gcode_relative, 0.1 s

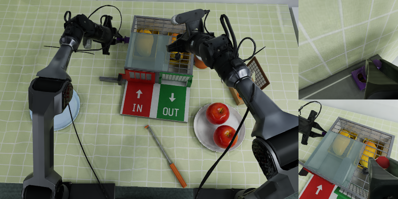R 468 -86 218, 66 26 -70, 36 -93 -1, 18. L 587 147 45, 37 -47 -80, 89 -7 45, 14. Camera -6 0 850, 38 2 -92, 4 -100 0

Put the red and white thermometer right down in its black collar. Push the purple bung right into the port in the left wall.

T1 G91 G1 X-0.1 Y0.2 Z-9.1 A0.0 B0.0 C0.0 S14.1
T2 G91 G1 X-0.4 Y0.7 Z0.3 A0.0 B0.0 C0.0 S0.0
